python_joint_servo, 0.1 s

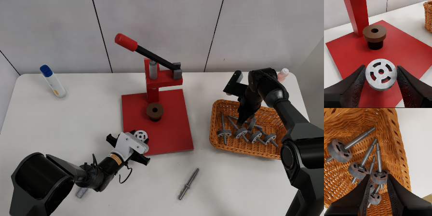R joints 3 117 -90 -7 65 -51, 413 -298 114, 4 -8 -100, 83 -55 8, 27. L joints -36 115 -30 -1 -52 0, 342 75 75, 74 -49 -46, -55 -83 0, 50. Camera 6 5 927, 47 -1 -88, -2 -100 0
right.servo_j([0.052, 2.039, -1.570, -0.118, 1.135, -0.885])
right.gripper.move(0.027)
left.servo_j([-0.631, 2.001, -0.520, -0.013, -0.904, -0.002])
left.gripper.move(0.050)

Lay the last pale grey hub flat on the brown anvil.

right.servo_j([0.086, 1.925, -1.528, -0.105, 1.166, -0.731])
right.gripper.move(0.028)
left.servo_j([-0.629, 1.946, -0.671, -0.045, -0.697, 0.014])
left.gripper.move(0.010)
